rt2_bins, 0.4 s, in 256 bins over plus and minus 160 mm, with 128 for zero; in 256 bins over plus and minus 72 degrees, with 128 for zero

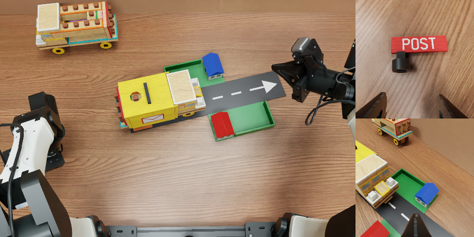R 382 -208 267, 55 71 -43, 79 -61 0, 0. L 202 412 78, -22 47 -86, 88 47 3, 47. Camera 31 40 899, 34 -1 -94, -2 -100 0

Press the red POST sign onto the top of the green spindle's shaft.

0 128 128 128 128 128 128 255 128 130 124 128 127 128 124
